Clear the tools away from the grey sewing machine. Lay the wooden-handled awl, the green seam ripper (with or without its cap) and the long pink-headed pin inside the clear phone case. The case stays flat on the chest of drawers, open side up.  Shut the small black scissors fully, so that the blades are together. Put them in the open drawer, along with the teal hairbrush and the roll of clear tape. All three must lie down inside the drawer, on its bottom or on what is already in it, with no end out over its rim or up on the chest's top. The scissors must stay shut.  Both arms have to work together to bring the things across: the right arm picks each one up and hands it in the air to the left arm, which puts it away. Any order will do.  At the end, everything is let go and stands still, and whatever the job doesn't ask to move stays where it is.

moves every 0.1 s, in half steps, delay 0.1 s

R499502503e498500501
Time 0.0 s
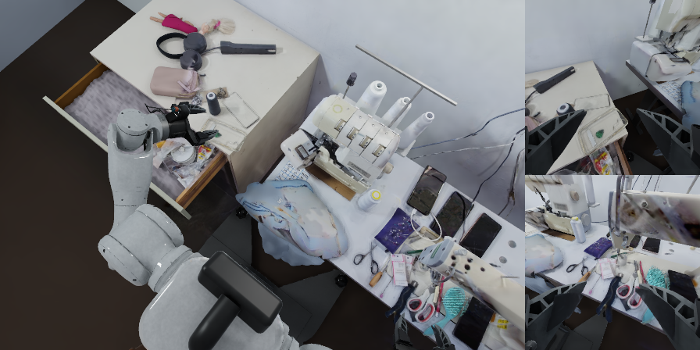C572 R600732219523558578596499472080e510708151 L456732366571557541550499414079e408721265

R500508510500504500500e496500501
R500518522500508500500e491500501
R493526532499510503500e487500502
R489532540499512506500e482500503
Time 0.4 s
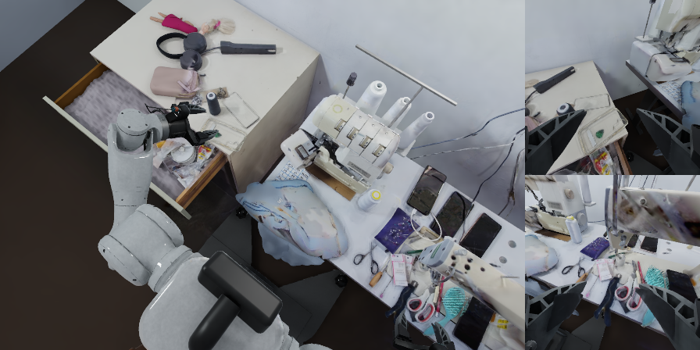C572 R601735223528558576594499466080e509708152 L456732366571557541550499414079e408721265

R485538545499516506500e479500505
R480542548499518506500e475498505
R473542548499518506500e472498505
R467542547496518505500e472498505
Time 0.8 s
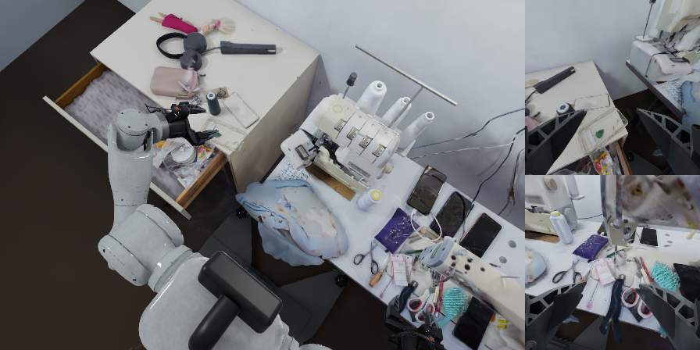C572 R600743231537560571589500454080e505708153 L456732366571557541550499414079e408721265

R460540545495520506500e470498506
R455536541496520508500e470496506
R452530536496518508500e470496506
R450526530493516507500e471496508
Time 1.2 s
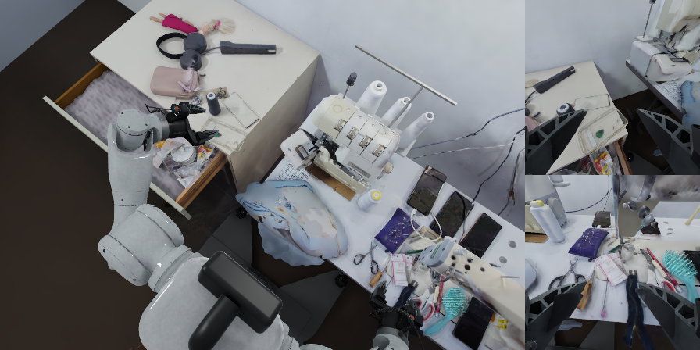C572 R593750238545564562580501440080e499708154 L456732366571557541550499414079e408721265

R451520524493516507500e471494508
R453516520495514506500e475494505
R457510515495512503500e476494504
R464508511495510503500e481494504
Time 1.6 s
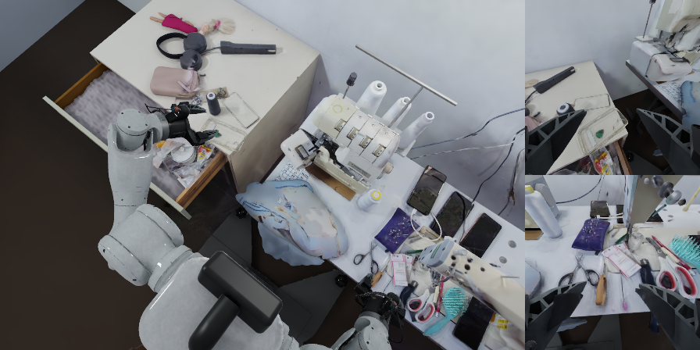C572 R585754241550569553573500431080e495707155 L456732366571557541550499414079e408721265

R470504509496506505500e486496505
R482502505e492498503
R492500503e496498501
R496500501
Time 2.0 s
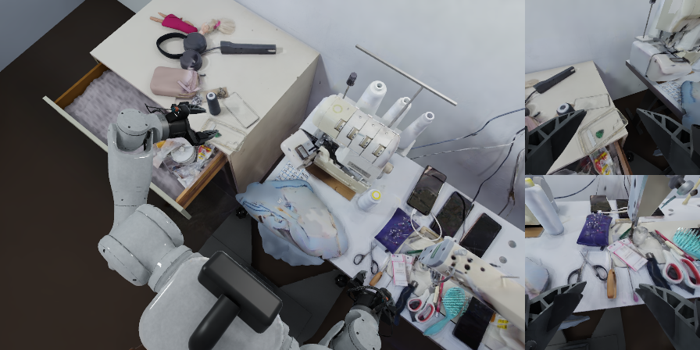C572 R582754242550571550571500429080e493707156 L456732366571557541550499414079e408721265

hold
hold
hold
hold
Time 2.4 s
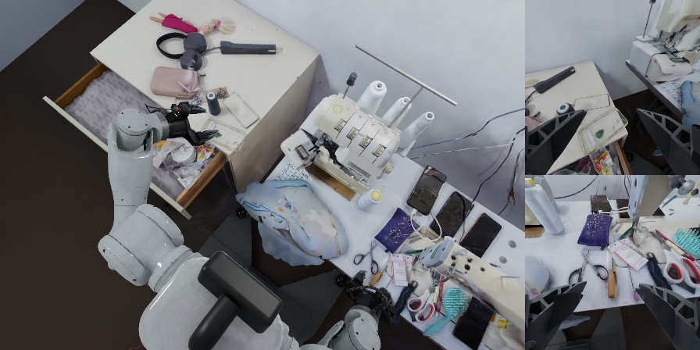C572 R581754242550571550571500429080e493707156 L456732366571557541550499414079e408721265

R500506500500502500460
R501512502500502500460
R502514503500500500461
R504514502500500500481
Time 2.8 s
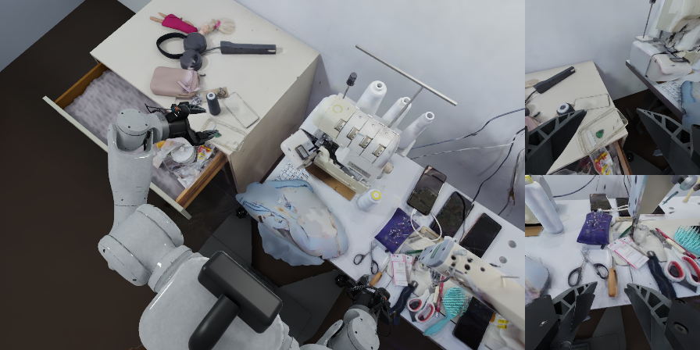C572 R581756242550571550570500429035e492707156 L456732366571557541550499414079e408721265

R504512502500500500492
R502510503
R502506503e512498492
R504506502e512498489
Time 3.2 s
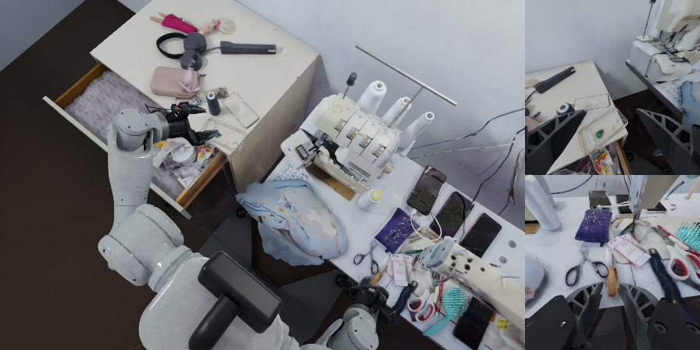C572 R582757243550571550570501428028e493707156 L456732366571557541550499414079e408721265

R503508501
R503510501
R502510503
R502508503
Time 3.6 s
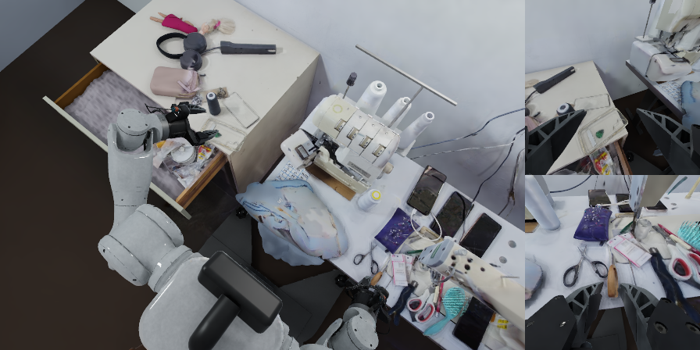C572 R582759243550571550570501429028e494707156 L456732366571557541550499414079e408721265

R504508502
R504508502
R504508502
R505508504e514500493
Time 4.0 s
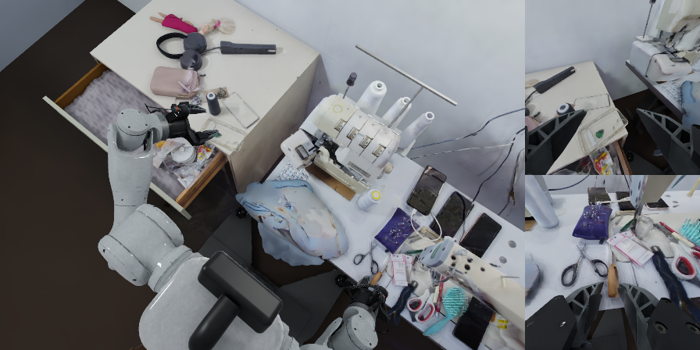C572 R582761243550571550570501429028e495708156 L456732366571557541550499414079e408721265

R504508502e513498491
R501504502
hold
hold
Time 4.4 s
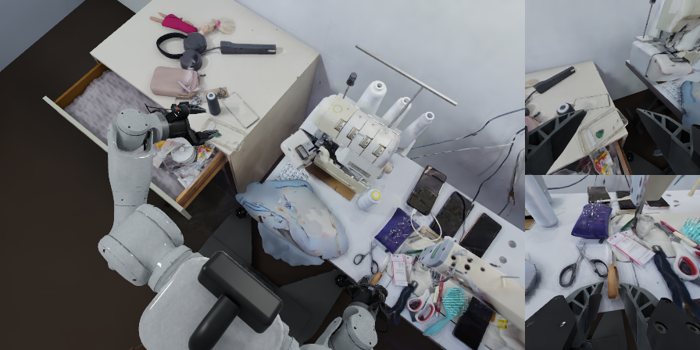C572 R582761243550571550570501429028e496708155 L456732366571557541550499414079e408721265

hold
R503500501499498498473
R503500501499498498473
R501502502500500500486
R500502500500500500486
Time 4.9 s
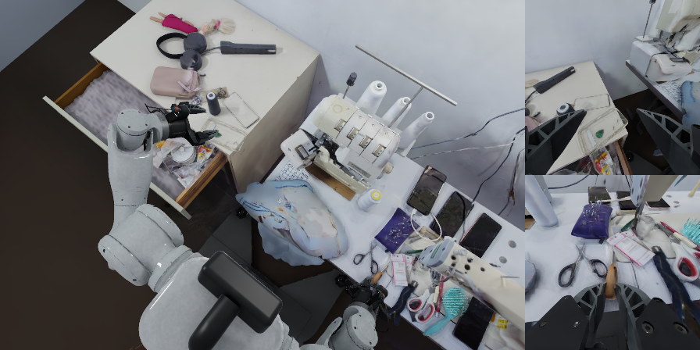C572 R583761243550571550571500429015e497708155 L456732366571557541550499414079e408721265

R500500500500500500486
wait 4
R495492496 L507492503503502501460
R490486492 L513484505508502502460
R483474493503498501490 L521472510513504501465
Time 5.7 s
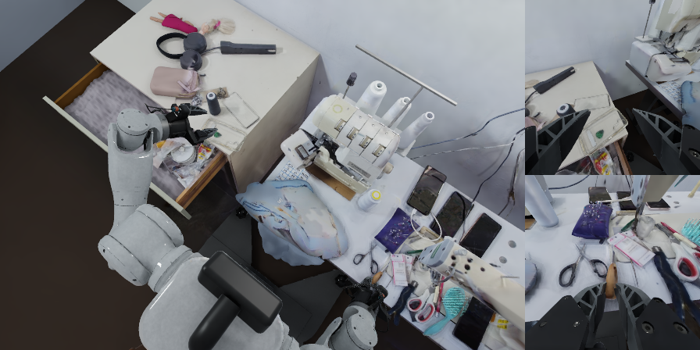C572 R582761243550571550571500429015e496707154 L457731366571557541550500413056e408721265

R480466492507496503490 L527466511516506501485e477488509
R479466508518488505490 L524468510514508503495e471484511
R482470523525480507490 L519478504511508505500
R480472531524476510490 L521474505511506502500
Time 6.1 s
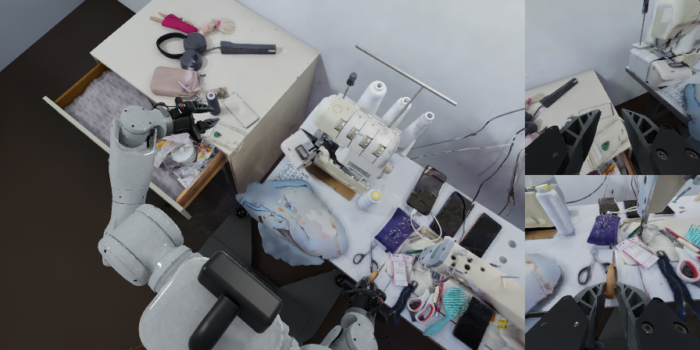C572 R577755245544567560575509435015e495703151 L461725368572554544547509412032e406719267

R481470535524476510490 L526466509513508501500
R477462548524476513490 L530460511516510501500
R474458554522476514490 L531454513518510502500e488490525
R469446568522476514490 L536446514520512501500e486486532
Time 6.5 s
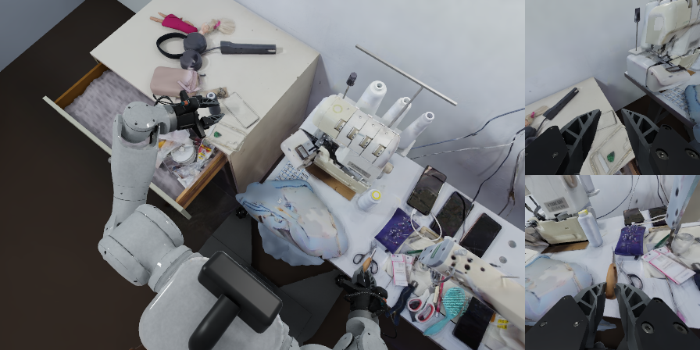C572 R570747256523557579584529455015e502703149 L467717371574550545541520411032e405718271

R465442573523474516490 L541444513521514502500
R458434580521474517490e563532520 L545438515522516504500
R455434582519476516490e565534528 L546432514524518503500
R452430585516478513490 L546432514523518501500
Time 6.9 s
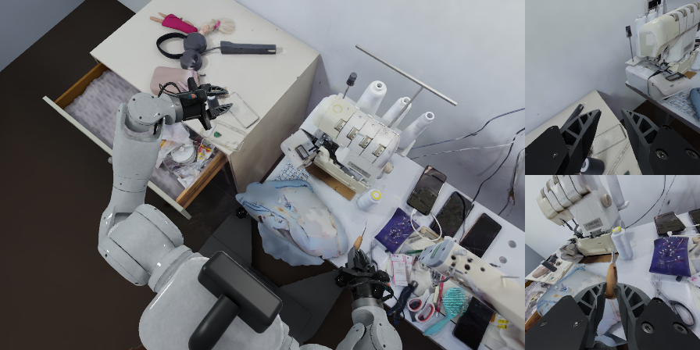C572 R562735270501546589585546474015e512710153 L475705373578544544530534411032e404716279

R450430586515480511490 L546434514523516501500
R447426585515480511490 L545434515523516501500
R443424583515482511490e554536557 L544432514523518501500
R442422582514486510490e549532561 L544432514521518502500
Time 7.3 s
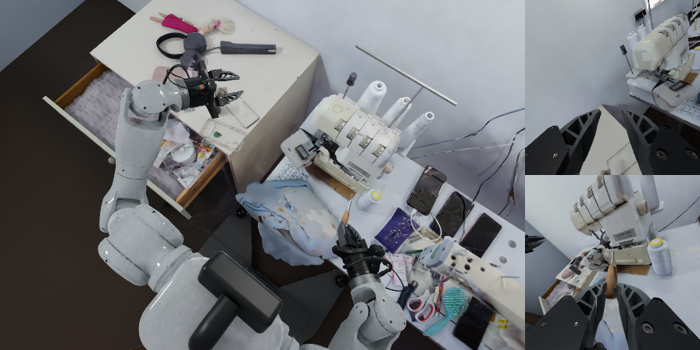C572 R552724285487539591583555488015e520717162 L483694376582539542521547414032e404713288

R437428578512484506490 L545434512521516502500
R434424577513486505490 L547432511523516501500
R436422576511488505490 L547432511523518501500
R445434558509492503490e540512558 L536444509518514502500
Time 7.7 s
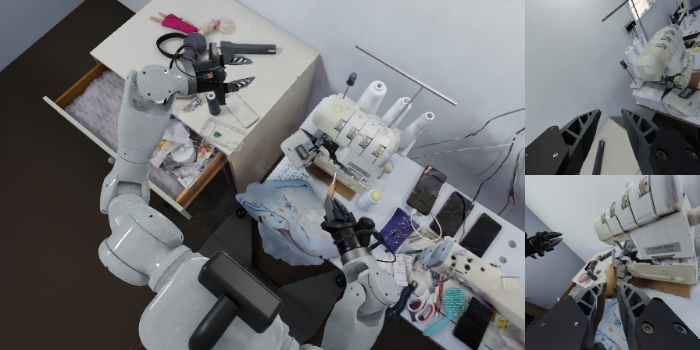C572 R539710302476531592579561500015e527723177 L493679378587534536509562422032e406707300

R456448542507494500490 L526458509513510501500
R478474520 L515478504507506500500
R491484508e510500508 L506492501
R498496501e509498496
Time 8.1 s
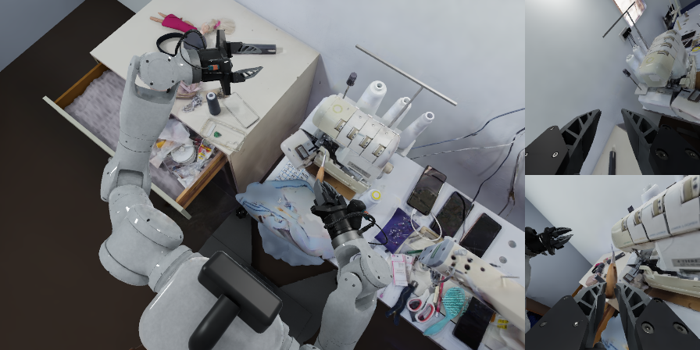C572 R534703307474528592579561504015e530725184 L496674379588532534505566425032e407704305

hold
L508498494501504502500e502498503
L533498477511512505500e504494509
L563496454521524510500e508488519
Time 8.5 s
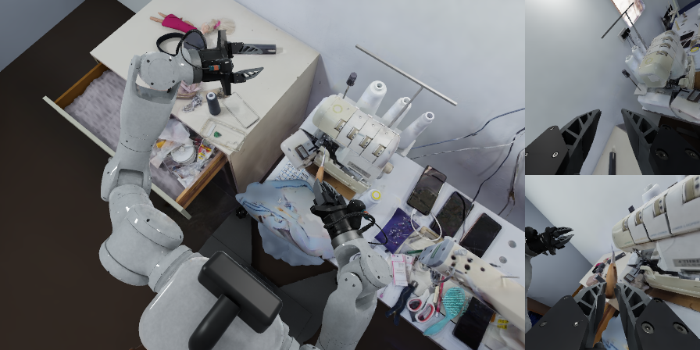C572 R534703307474529592579561504015e531725184 L499673378589532532502568427032e408703306

L588498427530538516500e514484527
L601502403538548520500e518478534
L606514383545554522500e518472536
L600526367549560525500e517468535
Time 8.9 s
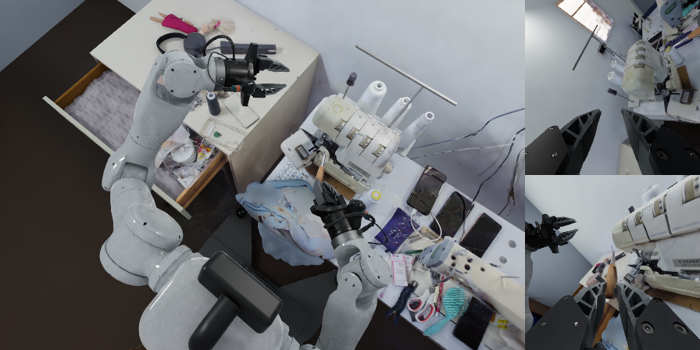C572 R534703307474528592579561504015e531725183 L518674360592538513472583452032e410699312

L586540360549562525500e518466536
L566552360549564525500e516464533
L546562366546562524500e513464530
L524566381540558523500e511466526
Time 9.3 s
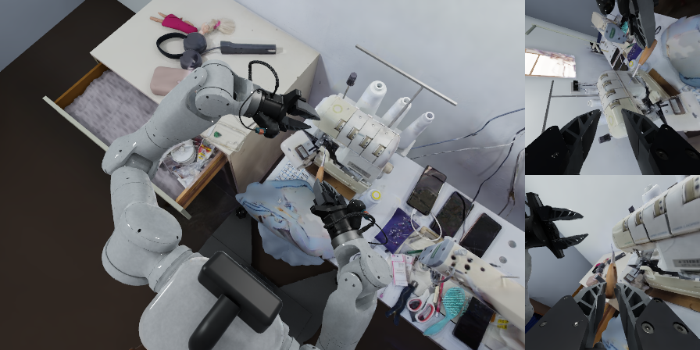C572 R534703307474528592579561504015e531725183 L532684332584553488447585500032e413693318

L509566397535552522500e508468521
L497560419529542517500e505472518
L492546442521532512500e502480510
L493528466511520509500e503488508
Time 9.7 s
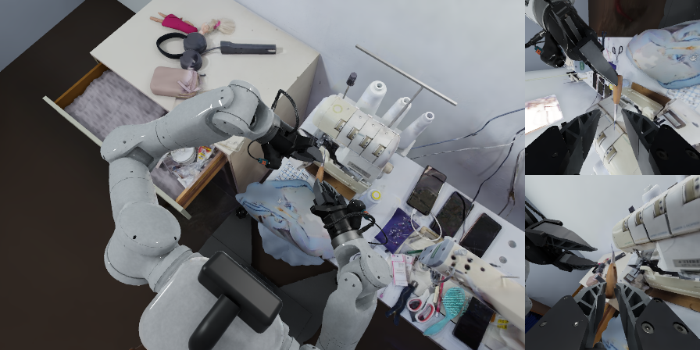C572 R534703307474528592579561504015e531725183 L532696315571566476443574534032e415687322

L496510488505508504500e502494503
hold
hold
hold
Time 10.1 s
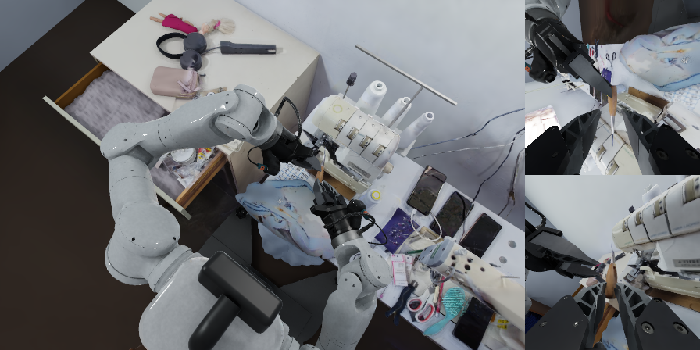C572 R534703307474528592579561504015e531725183 L532697313569568475443572538032e415687322

hold
L509508499
L516516499
L517518496
L509512499
L506508498
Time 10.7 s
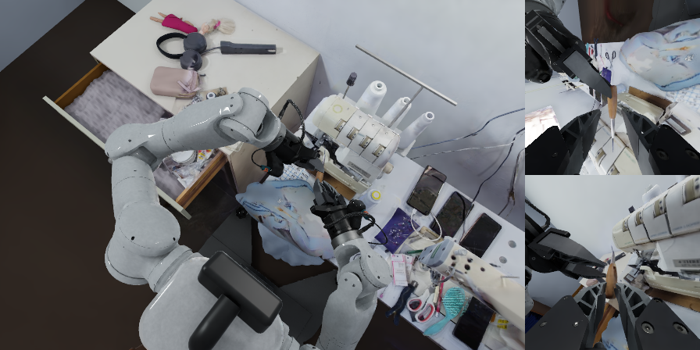C572 R534703307474528592579561504015e531725183 L534699313569568475443572538032e417688322

L508510497
L509510496
L508510497e502496503
L508508497e502496503
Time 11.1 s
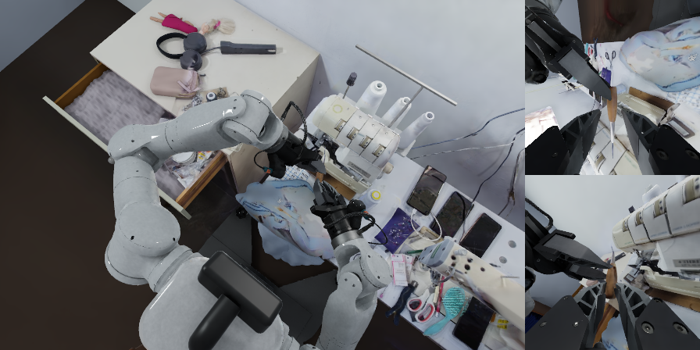C572 R534703307474528592579561504015e531725183 L536701312569568475443573538032e418689322

L507508500
L507506500
L504502499
hold
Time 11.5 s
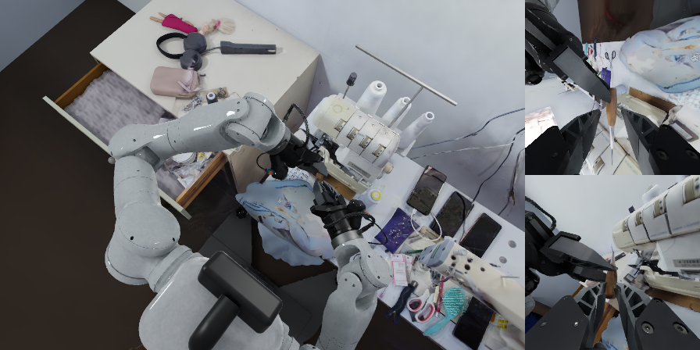C572 R534703307474528592579561504015e531725183 L537702312569568475443572539032e418689322

hold
hold
L500500500500500500469
L500500500500500500469
L500500500500500500483
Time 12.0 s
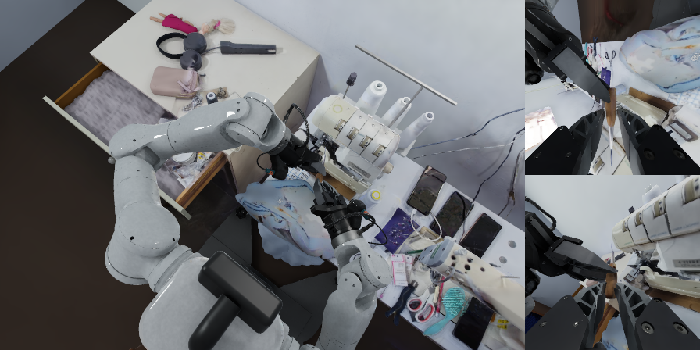C572 R534703307474528592579561504015e531725183 L537702312569568475442572539016e419689322

L502500499500500500486
L502500499500500500486
L502500499500500500486
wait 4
R499500498500500500514
R499500498500500500513
R500500500500500500510
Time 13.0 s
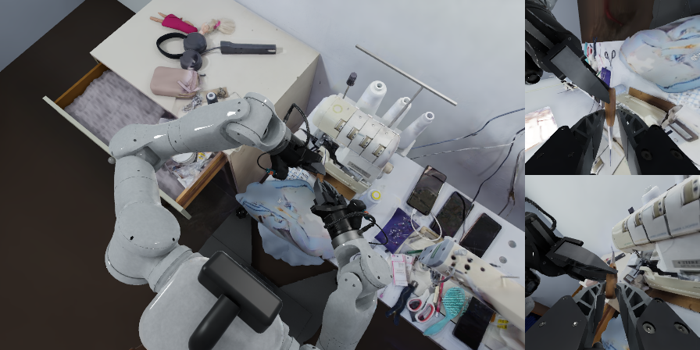C572 R534703307474528592579561504026e531725183 L537702312569568475443572538016e419689322

hold
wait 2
R505492494
R513486486
R531470481504502499500e534488479
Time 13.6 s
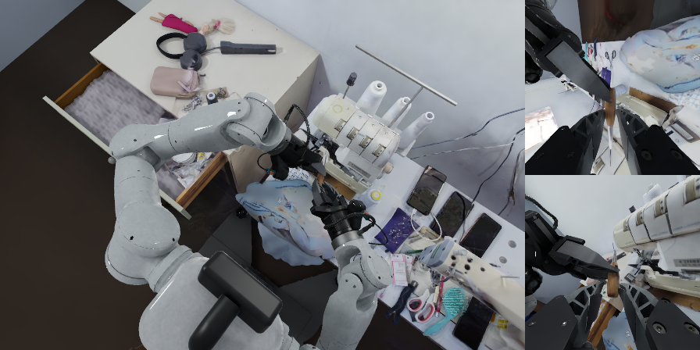C572 R534702306473528592579562504026e532724182 L537702312569568475443572538016e419689323

R541462479506506501500e541482471
R568454492516516501500
R585446507525524505500
R598448508522528507500
